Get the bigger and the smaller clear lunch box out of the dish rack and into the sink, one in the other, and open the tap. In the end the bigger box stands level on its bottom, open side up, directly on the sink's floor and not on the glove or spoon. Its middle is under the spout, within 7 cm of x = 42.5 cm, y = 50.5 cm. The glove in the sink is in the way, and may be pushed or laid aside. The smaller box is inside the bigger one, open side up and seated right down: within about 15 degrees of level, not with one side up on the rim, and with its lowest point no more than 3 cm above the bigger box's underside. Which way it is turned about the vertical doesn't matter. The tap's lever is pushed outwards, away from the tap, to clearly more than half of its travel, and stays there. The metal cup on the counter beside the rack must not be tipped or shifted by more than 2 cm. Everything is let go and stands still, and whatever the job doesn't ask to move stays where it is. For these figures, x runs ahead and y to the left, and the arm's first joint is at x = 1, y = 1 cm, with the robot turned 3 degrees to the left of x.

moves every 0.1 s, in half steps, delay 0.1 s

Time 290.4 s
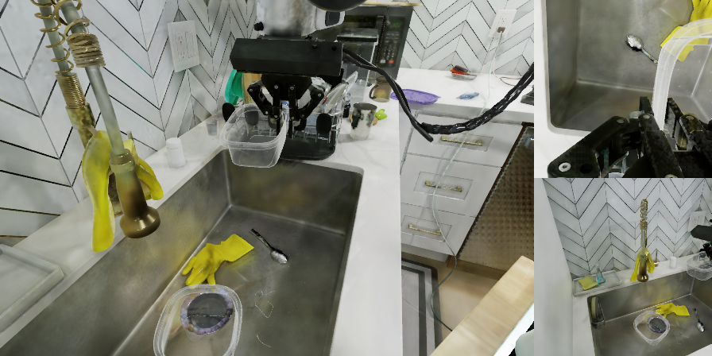C533 R510556375503599514402500520015e615465316

R477550465498498504490
R473556463497498503490
R466568455495496504490
R469556466
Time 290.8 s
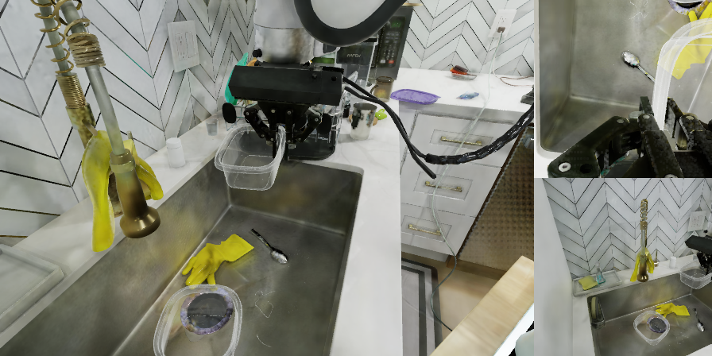C533 R508564368500599511402498517015e614465316

R468562467497496503490
R465564464497496503490
R463572458495494504490
R468558467497494503490
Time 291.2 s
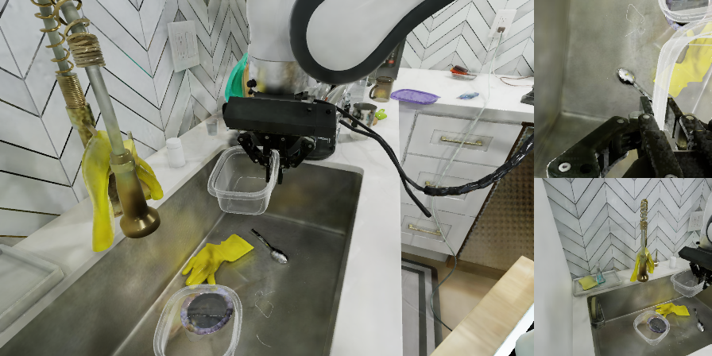C533 R505574362498600509401497514015e611465317

R467560465496494501490
R465564464494492502490
R462572456494490502490
R468558467497492503490
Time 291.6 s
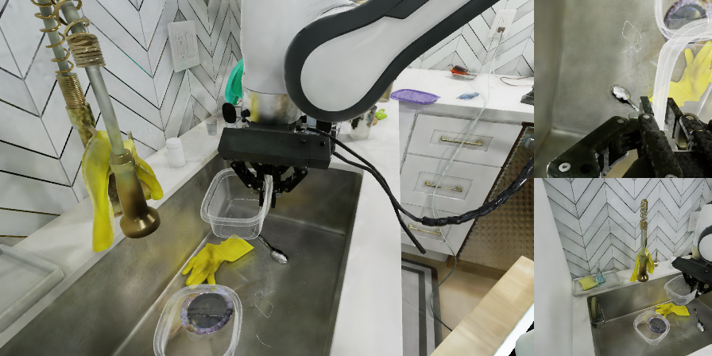C533 R502583356497600506401496510015e606466318

R465562464497492503490
R463566461495492504490
R461574455493490503490
R467560465494492502490
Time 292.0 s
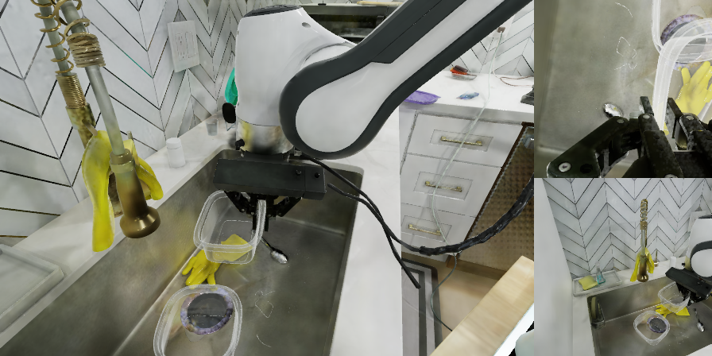C533 R499592350495600504400495506015e601468318

R462564466496494501490
R457568466496494501490
R449576459494492502490
R455560467496494501490
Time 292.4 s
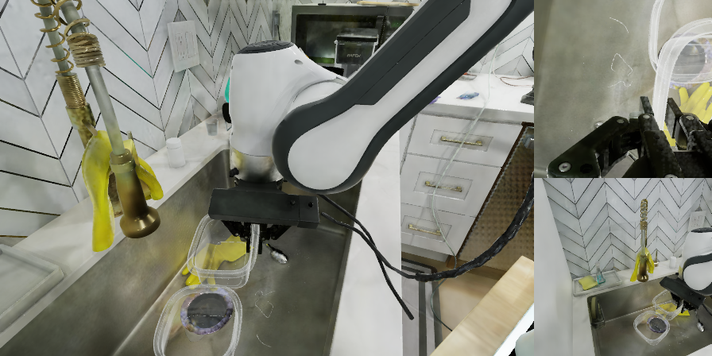C533 R496602345494600502400494503015e595471319

R449564469
R440566471
R434570469
R439562475
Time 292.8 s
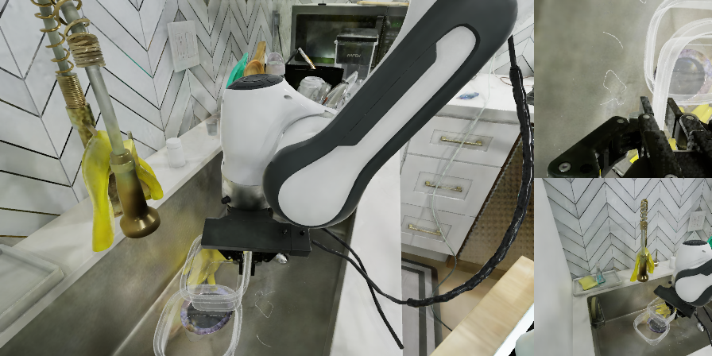C533 R492610341494600501400494500015e587474320

R440558477
R444552481
R446546484
R452540485
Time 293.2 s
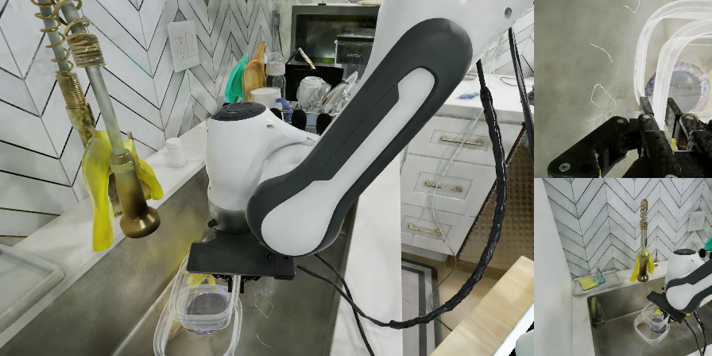C533 R487618337494600500400494500015e580478321

R457534488
R461530490
R462526492
R464524493
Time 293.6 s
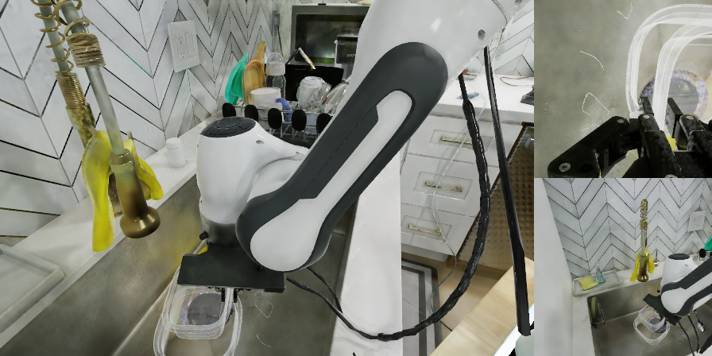C533 R484621336494600500400494500015e576481321

R465524492
R465524492
R469520494
R473516496
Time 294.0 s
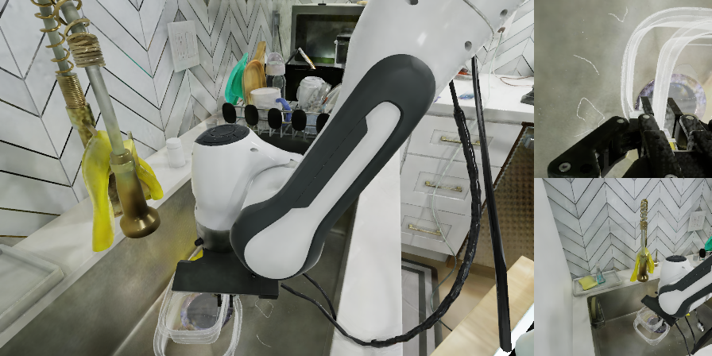C533 R482624335494600499400494500015e574483321

R476512499
R477508500
R479508499
R479508499
R480508501
R480508501
R480508501
R480508501
R480508501
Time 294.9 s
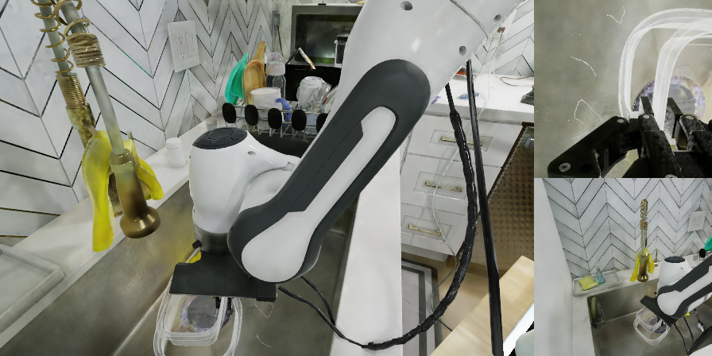C533 R482624335494600500400494500015e573484321

R482508500
R487508497
R493504498
hold
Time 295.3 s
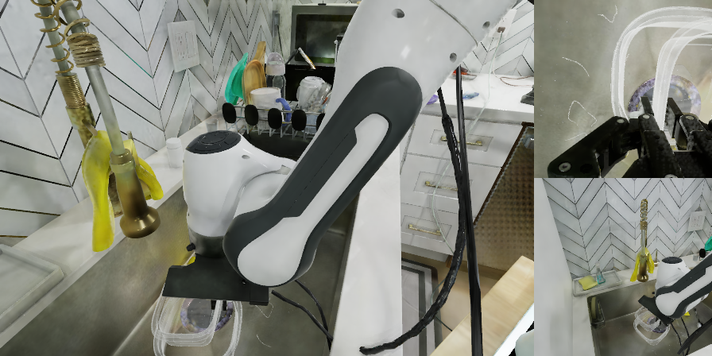C533 R479625335494600501400494501015e572485322

hold
hold
hold
hold
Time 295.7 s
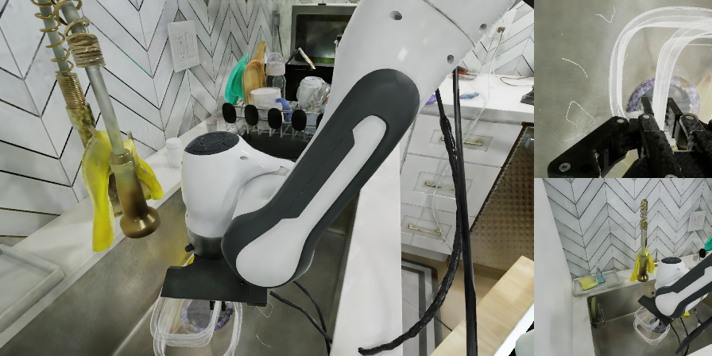C533 R479625335493600501400493501015e572485322

hold
hold
R504500502
R504520505498500504490
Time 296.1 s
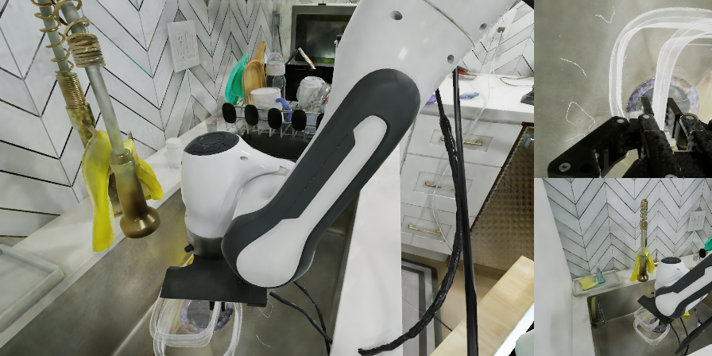C533 R479625335493600501400493501015e571485322

R504540505497500505490
R503554503498498507490
R503560500499498506490
R503546497
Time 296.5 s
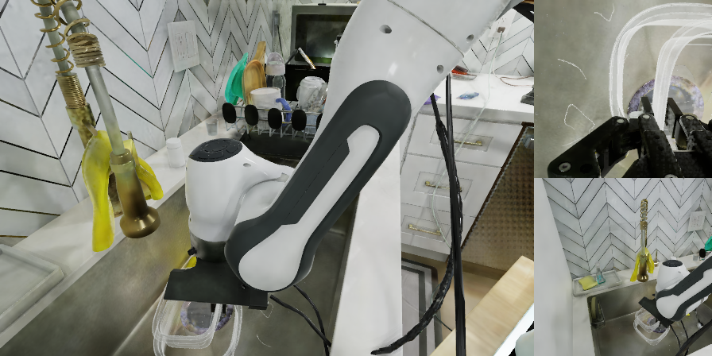C533 R479631335492600500400492502015e570487323

R502538499
R498530501
R497526503
R497518503
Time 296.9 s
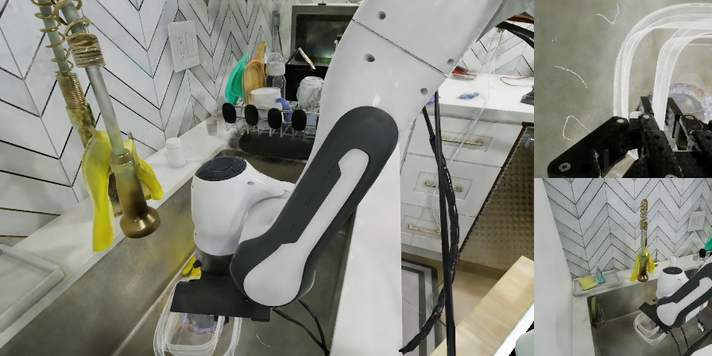C533 R480636335492600499400492502015e567490324

R495518504
R494518505
R494520505
R494522505
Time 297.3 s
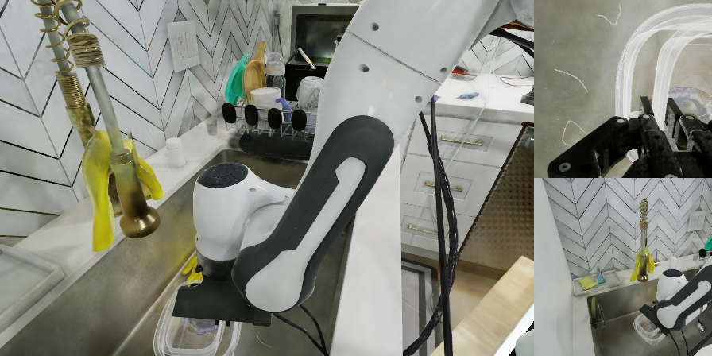C533 R480638334492600499400492502015e566492324

R494522505
R494518505
R492512506
R493506508
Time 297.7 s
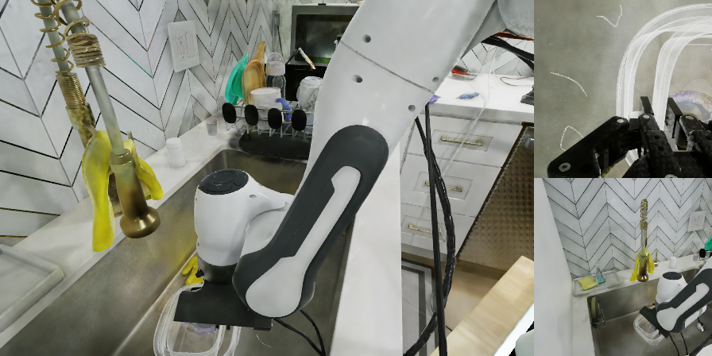C533 R480641334492600499400492502015e565493324

R493502508
R495502507
R495502507
R497502505
R498502507
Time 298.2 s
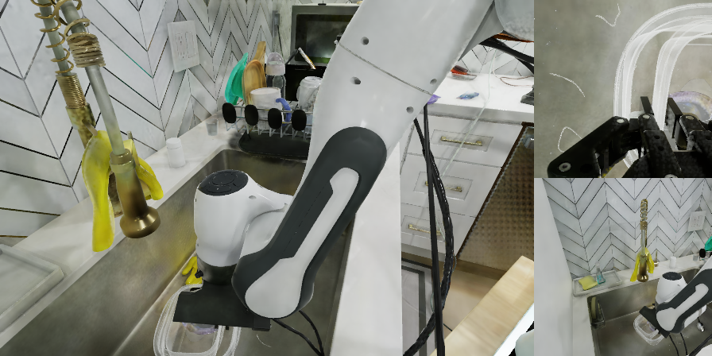C533 R480641334491600499400491502015e564493324

R499502506
R501502504
R501502504
hold
R501502504
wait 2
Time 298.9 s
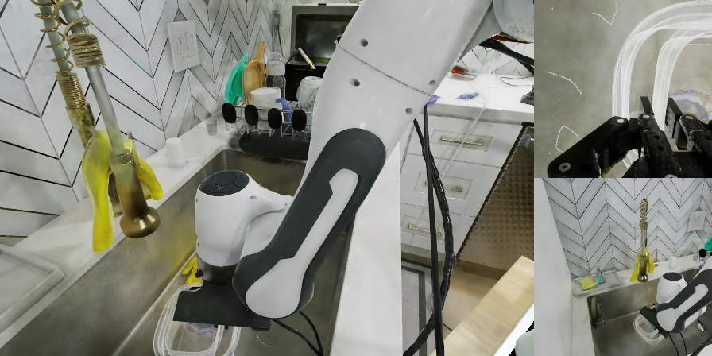C533 R479641335491600500400491502015e564494324

hold
hold
hold
hold
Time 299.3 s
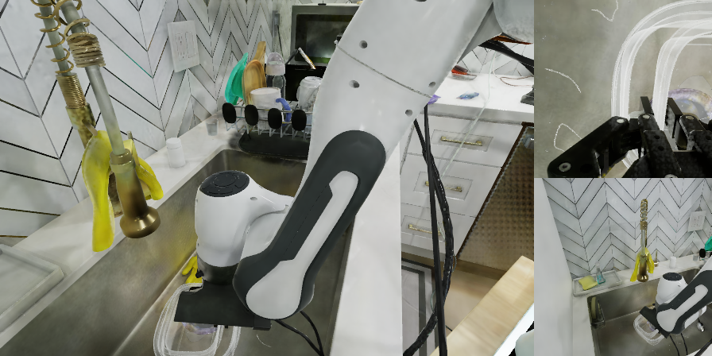C533 R479641335491600500400491501015e564494324

hold
R503500497497500500514
R503500497497500500511
R503500497497500500511
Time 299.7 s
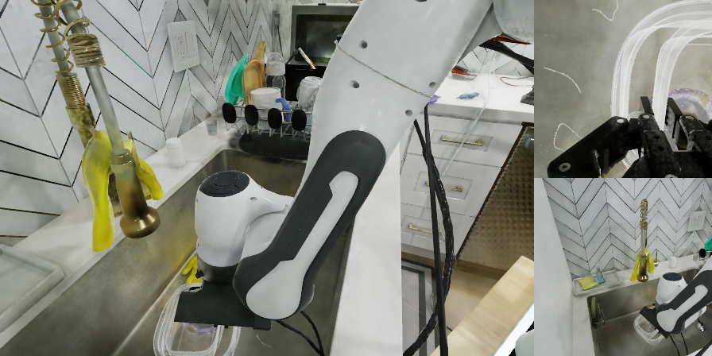C533 R479641335491600500400491500023e564494324

hold
hold
hold
hold
R500498497
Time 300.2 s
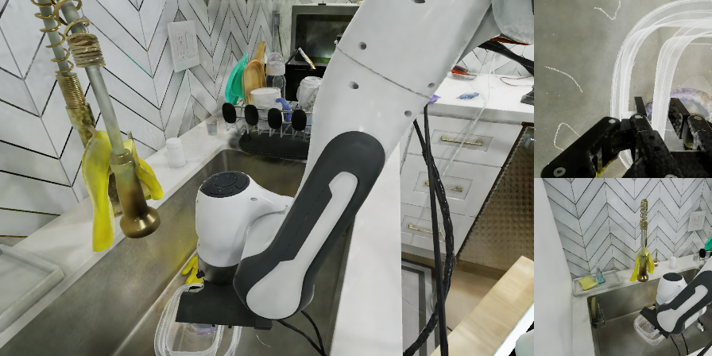C533 R480642336491600500400491500026e564494324

R501498494
R501498494
R501498494
R502478496
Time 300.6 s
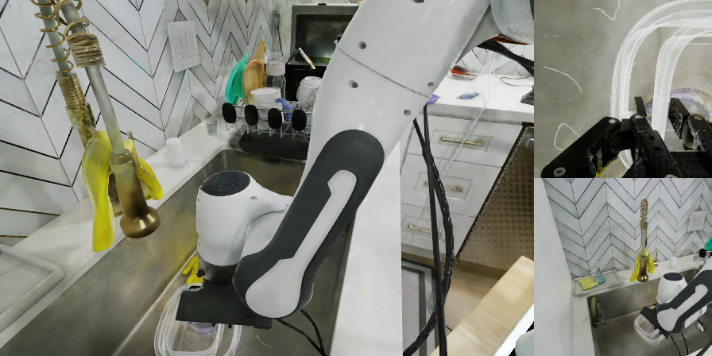C533 R479642335491600499400491501026e565493324

R506458498
R509434498
R516416497
R528392503500498497500
R536374507502494496500
